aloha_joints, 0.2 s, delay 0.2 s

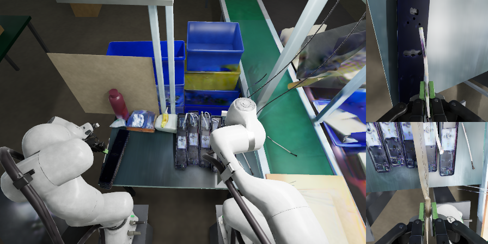R joints 6 -52 9 -153 7 103 16, 282 -224 338, 4 0 -100, -6 -100 0, 9. L joints 8 -4 24 -148 -27 126 55, 347 435 119, -2 -47 -88, -3 -88 47, 4. Camera -140 -10 1197, 54 -1 -84, 0 -100 1
[0.145, -0.064, 0.415, -2.589, -0.463, 2.196, 0.965, 0.05, 0.108, -0.903, 0.157, -2.665, 0.119, 1.803, 0.272, 0.10]

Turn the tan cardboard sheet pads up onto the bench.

[0.145, -0.064, 0.415, -2.589, -0.463, 2.196, 0.965, 0.00, 0.096, -0.875, 0.153, -2.638, 0.111, 1.806, 0.263, 0.00]
